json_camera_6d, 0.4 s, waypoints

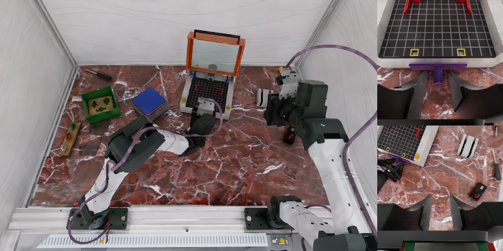R 276 -42 753, -14 -35 93, 98 -15 10, 33. L 64 -36 977, 18 -63 75, 98 19 -8, 39. Camera 857, 1 -51 -86
{"right": {"position": [0.276, -0.042, 0.753], "rotation": [-0.104, -0.925, -0.367, 0.984, -0.148, 0.096], "gripper": 0.033}, "left": {"position": [0.064, -0.036, 0.977], "rotation": [0.089, -0.753, -0.652, 0.979, 0.187, -0.082], "gripper": 0.039}}

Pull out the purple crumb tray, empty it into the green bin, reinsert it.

{"right": {"position": [0.276, -0.042, 0.753], "rotation": [-0.103, -0.924, -0.368, 0.983, -0.150, 0.102], "gripper": 0.034}, "left": {"position": [0.065, -0.041, 0.974], "rotation": [0.076, -0.743, -0.665, 0.978, 0.185, -0.094], "gripper": 0.039}}
